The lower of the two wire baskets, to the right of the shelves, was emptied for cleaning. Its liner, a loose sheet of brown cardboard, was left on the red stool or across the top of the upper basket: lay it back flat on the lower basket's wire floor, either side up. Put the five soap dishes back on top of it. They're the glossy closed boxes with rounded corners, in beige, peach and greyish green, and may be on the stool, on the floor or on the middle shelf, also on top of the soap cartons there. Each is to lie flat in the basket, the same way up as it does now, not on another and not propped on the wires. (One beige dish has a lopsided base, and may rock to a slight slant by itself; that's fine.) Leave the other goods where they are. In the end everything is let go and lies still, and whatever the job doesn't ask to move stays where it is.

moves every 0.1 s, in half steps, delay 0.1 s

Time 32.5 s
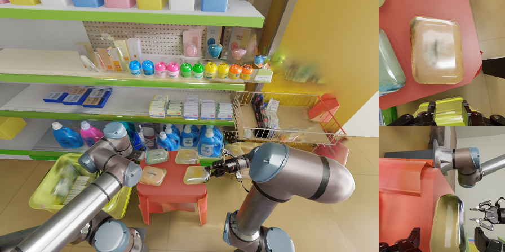C546 R528716361404523482477403495077 L434704356500600500479500402040

R492502498
R496500498
hold
hold
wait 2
R500500500500500500460
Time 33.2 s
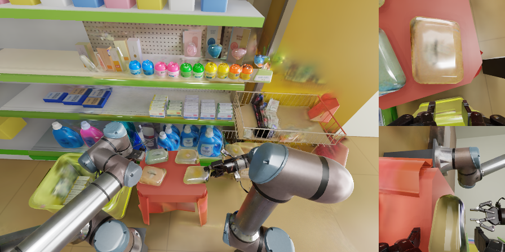C546 R527716361404523482477403495077 L434704356500600500479500402040

R500500500500500500460
R500500500500500500460
hold
R500500500500500500460
R500500500500500500460
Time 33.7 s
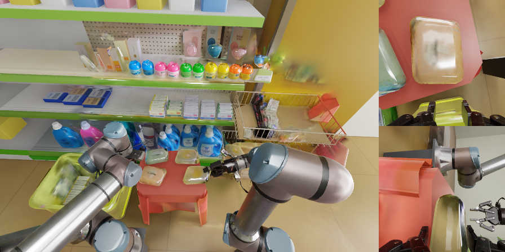C546 R527716361404523482477403496056 L434704356500600500479500402040

R500500500500500500460
R500500500500500500460
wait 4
R500490500
R502478500
R510452503
R520428505
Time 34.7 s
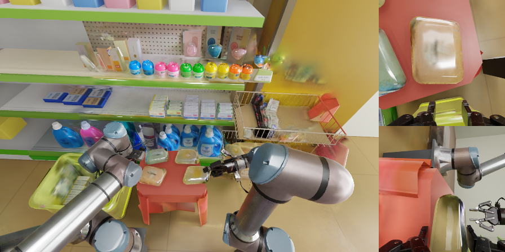C546 R527715360404523482477403496056 L434704356500600500479500402040

R534420508
R544420510
R544434510
R540448508
R528464505
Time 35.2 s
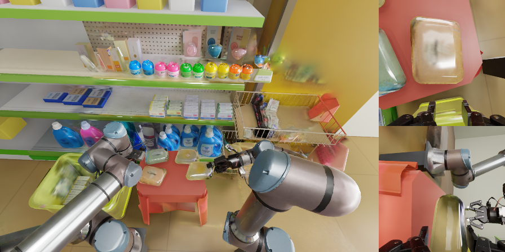C546 R531705361404523481477403496056 L434704356500600500479500402040

R518478505
R512488503
R506494502
R504496502
R502498502
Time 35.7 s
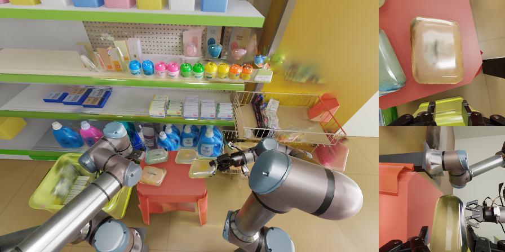C546 R534702362404523481477403496056 L434704356500600500479500402040

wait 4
R514500499500506498490
R526502499500512496490
R562504499502528492490
R594508501503542488490
R640512505501562482490
R676516507499576476490
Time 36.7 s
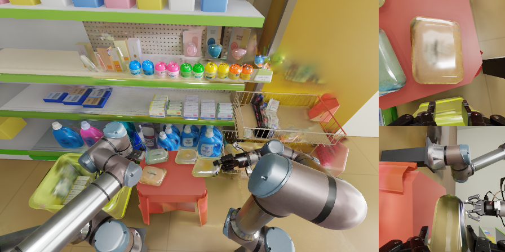C546 R541701362404526491474403497056 L434704356500600500479500402040

R706522514497588476490
R723526519495594476490
R733534528495594480490
R738538536493592482490
R738546548495586488490
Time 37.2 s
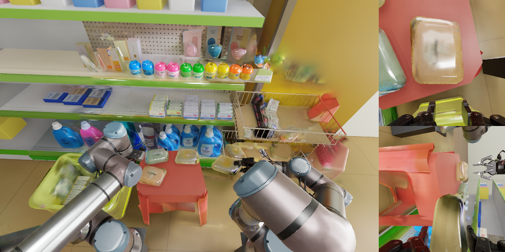C546 R571704365413537532464407512056 L434704356500600500479500402040

R735550556496582492490
R731558572500574498490
R724564582502568502490
R718572593504562504490
R711578603506556504490
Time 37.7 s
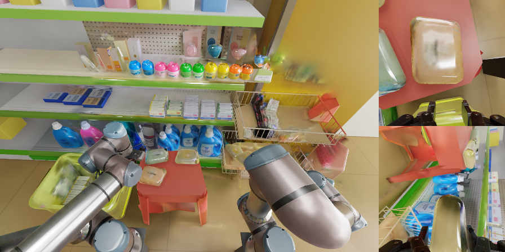C546 R606712375435541564469409527056 L434704356500600500479500402040

R701582608504552504490
R691584612504546502490
R676586613502542502490
R662584612502538500490
R656588614502536500490
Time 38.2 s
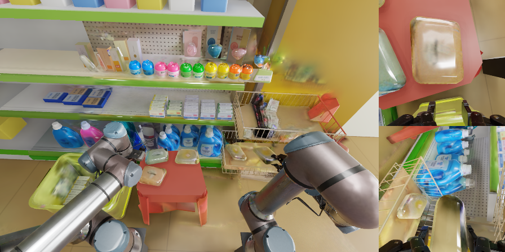C546 R637724391454540579478408533056 L434704356500600500479500402040

R652590618500534500490
R654596624498532500490
R656602630498532500490
R657608636496532498490
R659612640496532498490
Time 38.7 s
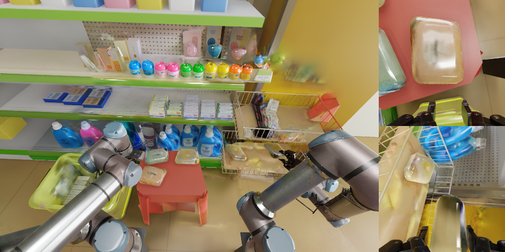C546 R662738409469541586484409537056 L434704356500600500479500402040

R659616642494532498490
R661616642494532498490
R657614640494532500490
R653612636494530500490
R634608625496528500490
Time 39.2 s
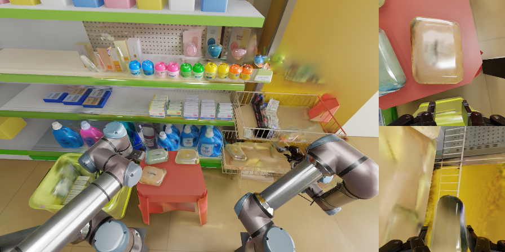C546 R686754430484544588489410543056 L434704356500600500479500402040

R616604612496524500490
R581598592498518500490
R554594573498512500490
R529580554498506500490
R512568539
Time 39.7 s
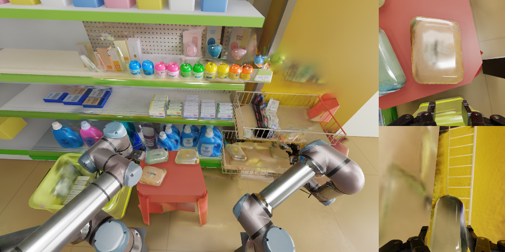C546 R703769445495546589493411545056 L434704356500600500479500402040

R503548524
R499532514
R498520508
R496512504
R496508502
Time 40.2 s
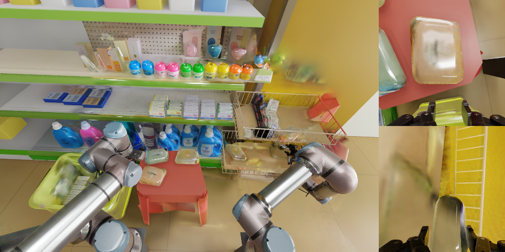C546 R704775449495546589494411546056 L434704356500600500479500402040

R496506502
R496504502
R496504500
hold
hold
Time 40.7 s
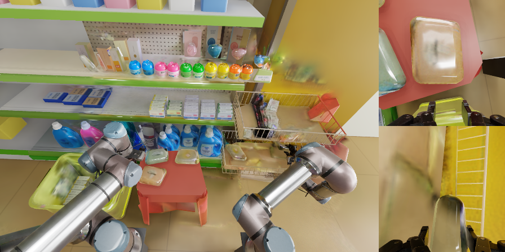C546 R704776449495546589494411546056 L434704356500600500479500402040

hold
hold
R500500500500500500522 L500512500
R500498500500500500522 L500526500
R503492488500500500522 L502552500
R503486476500500500522 L502574502
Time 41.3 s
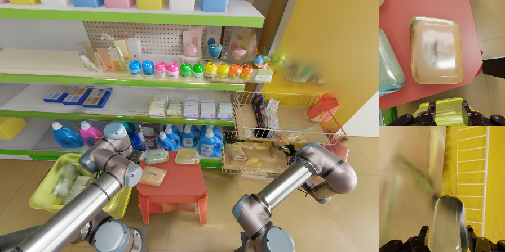C546 R704777449495546589494411546056 L434705356500600500479500402040

R498468452500500502522 L504582502
R498450430500498502508 L506584500
R468430422495494510500 L522564501
R442414423493490516500 L536544500
R406392423489484523500 L558524501
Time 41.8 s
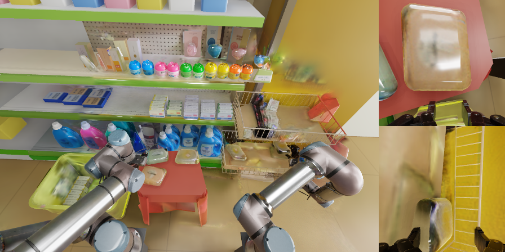C546 R702772442493547588495412547078 L435716356500600500479500402040

R376376422484478529500 L574512500
R348376414486472529500 L594506501
R329380405491468528500 L610504500
R313396396499462524500 L624502500
R305410388505460520500 L632500501
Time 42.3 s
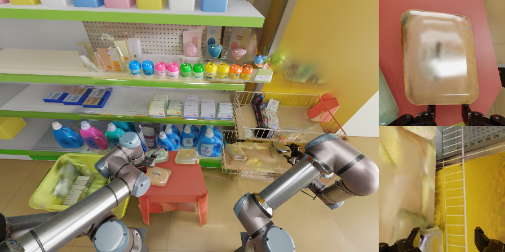C546 R684755430476551583501415552078 L446718356500600500479500402040

R300426384511458519500 L636498501
R296436379517458517500 L636498501
R294446377521456515500 L638498501
R294454377525456515500 L638498501
R294460375527456513500 L638498501
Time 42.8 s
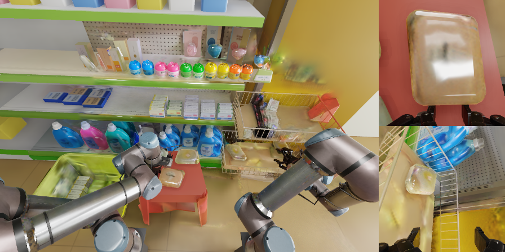C546 R654745412454543577498412548078 L466718356500600500479500402040

R292462375529456514500 L638500501
R292462375527456513500 L638500501
R292460375527454513500 L638500501
R292456377525454513500 L630500501
R292452377525452511500 L622498500
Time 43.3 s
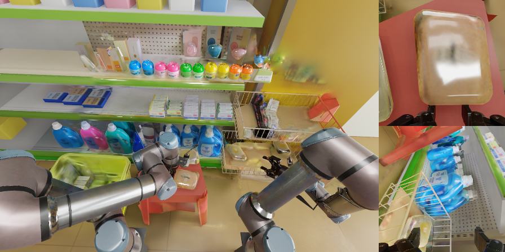C546 R622740394434529569495406535078 L486718357500600500479500402040

R294446379524450509500 L600498501
R294442381522450507500 L580498500
R294434383520448503500 L554500501
R294428385518446499500 L532500500
R299422390516446495500 L508490500
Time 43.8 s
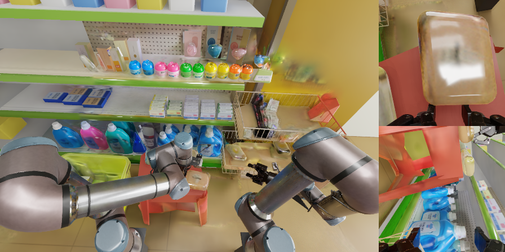C546 R591733376417519552492403522078 L500718357500600500479500402040

R305418394516444493500 L490480499
R323420405515448489500 L480448501
R338422414513450489500 L474416501
R363430429513458489500 L473406517500504500500
R383440440511464489500 L472404533500510500500
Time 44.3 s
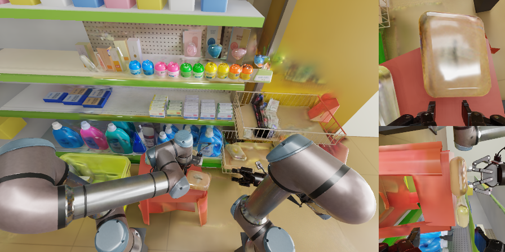C546 R563721361406519529483402511078 L499714357500600500478500402040

R412452453508472492500 L470428573500524500500
R434464465506480494500 L466452608500538500500
R457476476504486496500 L462474648500552500500
R475486487502492496500 L459490678500562500500
R486492493 L458496688500566500500
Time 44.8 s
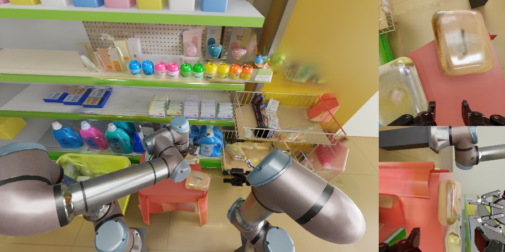C546 R550714355404522516478402504078 L495704368500600500465500406040

R494496498 L458500688500566500500
L463502666500558500500
L469502647500550500500
L474502613500538500500
L480502587500530500500
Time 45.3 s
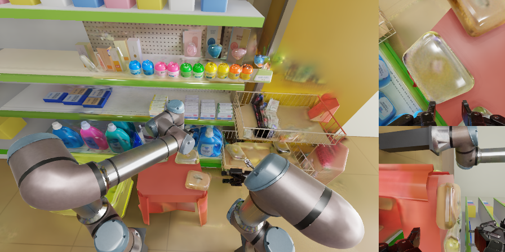C546 R549713354404523515477403504078 L489703394500600500437500422040

L487502555500520500500
L492502534500512500500
L495502518500506500500
L497500510
L498500506
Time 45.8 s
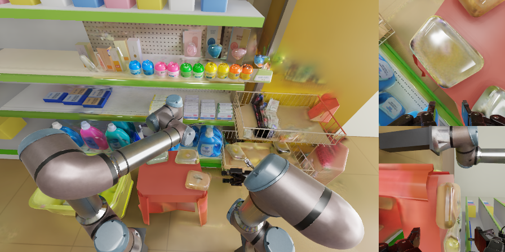C546 R549713354404523515477403503078 L487704402500600500430500429040

hold
hold
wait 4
R496500502500494500500
R492502502500488500500
R480504505500474500500
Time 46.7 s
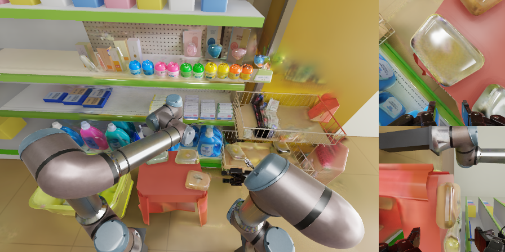C546 R549713354404523515477403504078 L487704403500600500429500429040

R470506508500462500500
R457508510500450500500
R449510511500442500500
R434514507500446500500
R420516502500452500500
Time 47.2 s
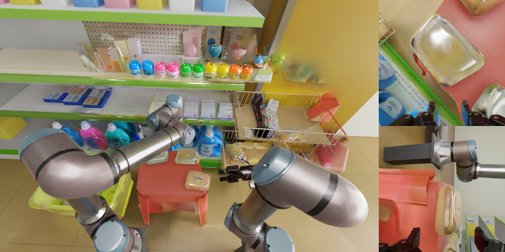C546 R544714355403523495477403499078 L487704403500600500429500429040

R414516494500466500500
R413516488500478500500
R425512488500488500500
R436510489
R456508490
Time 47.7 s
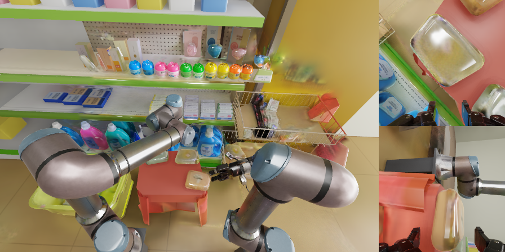C546 R532716355405523479478403495078 L487704403500600500429500429040

R472504493
R484502495
R492502498
R496500498
hold
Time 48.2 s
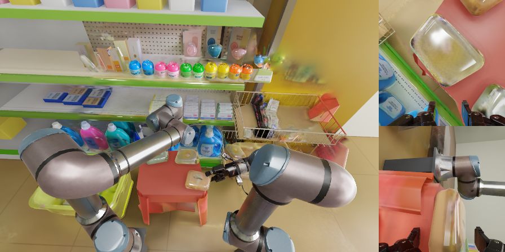C546 R528717354405523478478403495078 L487704403500600500429500429040

hold
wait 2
R500500500502500500460
R500500502502500500460
R500500502502500500460
hold
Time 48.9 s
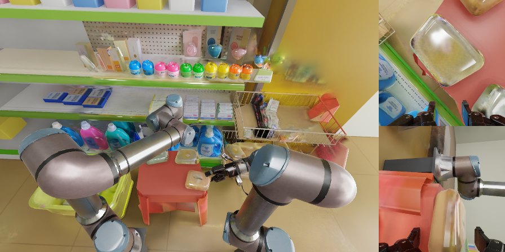C546 R528717354405523478478403495069 L487704403500600500429500429040

R500500500500500500460
R500500500500500500460
R500500500500500500460
R500500500500500500460
R500500500500500500460
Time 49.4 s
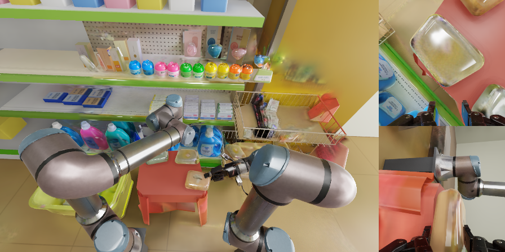C546 R528717354405523478478403494048 L487704403500600500429500429040

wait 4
R502488500
R502476500
R510450503
R520428505
R534422508
R544422510
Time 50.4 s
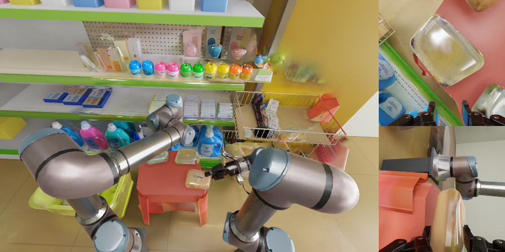C546 R529712354405523478478403494048 L487704403500600500429500429040

R544436510
R540448508
R528466505
R518478503
R510488503
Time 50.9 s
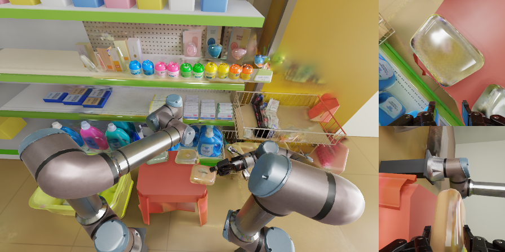C546 R534703355405523478478403494048 L487704403500600500429500429040

R506494500
R504498500
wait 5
R510504505498506502490
R522510509498512506490
R553522521497526512490
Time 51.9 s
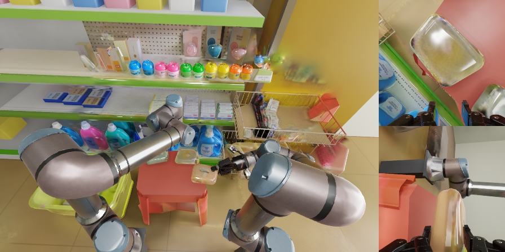C546 R536702355405523479478403494048 L487704403500600500429500429040

R581534530497538518490
R620550546499552524490
R649562560499564528490
R675572573503572528490
R690580584503576528490
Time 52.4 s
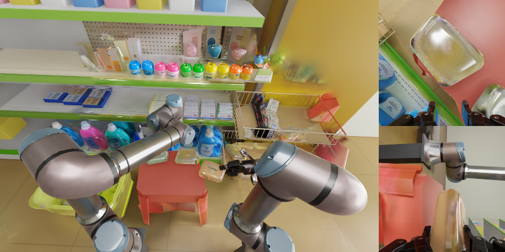C546 R549708361401514499486401499048 L487704403500600500429500429040

R698584592505576522490
R701586600505572516490
R699588608504566508490
R696588616502562502490
R692588628496554492490
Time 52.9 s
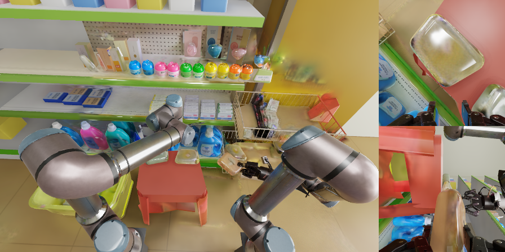C546 R578720375407503536497400500048 L487704403500600500429500429040

R687588636493546486490
R681588645487538477490
R675586651481530471490
R670586655478528469490
R668584657476526469490
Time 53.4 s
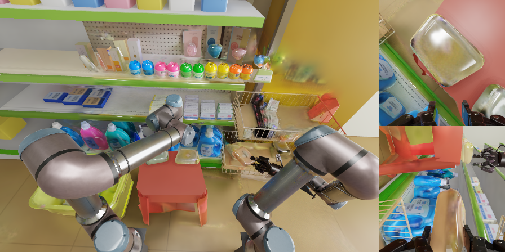C546 R606733396418513556488401506048 L487704403500600500429500429040

R670586655475528471490
R672586653477532471490
R675588647479536475490
R679590641481542477490
R681592633483548483490
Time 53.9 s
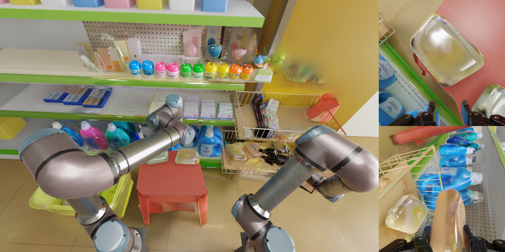C546 R633747418431533564475406522048 L487704403500600500429500429040

R684594626485554487490
R680594615487556489490
R677594607488556491490
R655592596490552493490
R634592585492546496490
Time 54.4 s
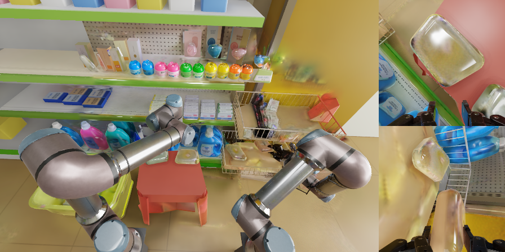C546 R661761437453544577475410536048 L487704403500600500429500429040

R595590571496534498490
R559588559498524500490
R530576544500514500490
R510564533500508500490
R501546520
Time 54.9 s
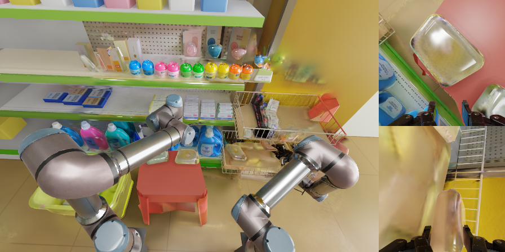C546 R675773447468546583481411542048 L487704403500600500429500429040

R495530512
R496518506
R496510504
R496506502
R496504502
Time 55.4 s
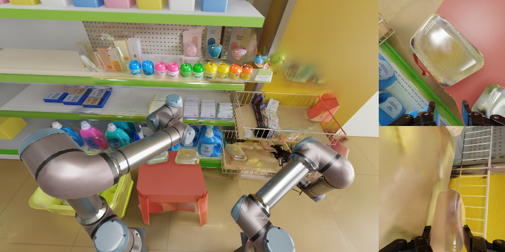C546 R675777449469546583481411542048 L487704403500600500429500429040

R496504502
R496502500
hold
hold
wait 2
R500500500500500500530 L500504498500506500500
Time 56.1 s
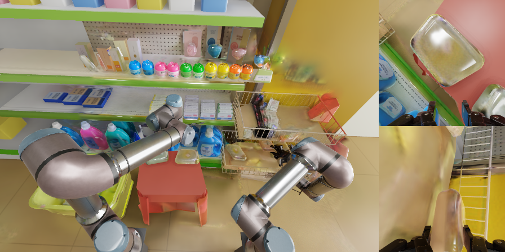C546 R675778449469546583481411543048 L487704403500600500429500429040

R500500500500500500530 L500506496500512500500
R505492490500500500530 L498534496500514500500
R509486478500500500530 L498560494500514500500
R514468453500498500529 L498580496500510500500
R517448433500496500515 L500592496500506500500
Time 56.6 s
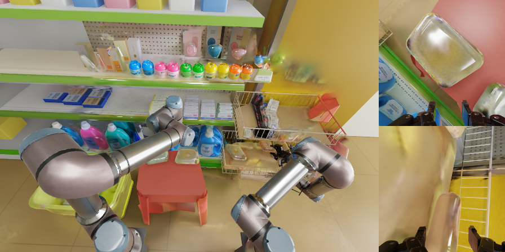C546 R675778448469547583481412543070 L487707403500600500426500433040

R492422423498490502500 L510578491500506500500
R466398420496484504500 L521562485
R500500500500500500500 L500500500500500500500
R500500500 L500500500
R496488500 L496492504
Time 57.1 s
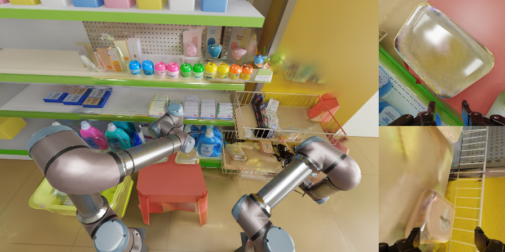C546 R676774444468546583481411542078 L488716402500600500424500435040

R498484496 L496494504
R498484498 L498496502
R502486500
R504490502
R504494502
